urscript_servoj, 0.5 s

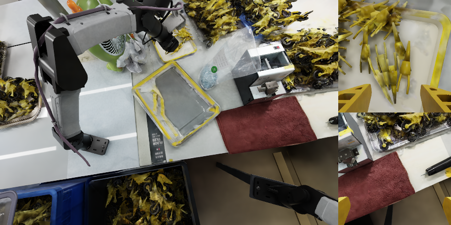R joints -12 77 98 -83 -5 -11, 280 -443 303, 47 -1 -88, 0 -100 1, 94. L joints -26 136 116 -37 2 16, 529 135 76, 48 -27 -83, -65 -75 -13, 49. Camera 78 2 540, 24 13 -96, 23 -97 -7
servoj([-0.2056, 1.3506, 1.7017, -1.4439, -0.0852, -0.1833]) # right
rq_move(1) # right
servoj([-0.4589, 2.3677, 2.0275, -0.6518, 0.0368, 0.2880]) # left
rq_move(122) # left

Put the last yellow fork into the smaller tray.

rq_move(0) # right
servoj([-0.4579, 2.2194, 1.9776, -0.7280, 0.0405, 0.2874]) # left
rq_move(119) # left
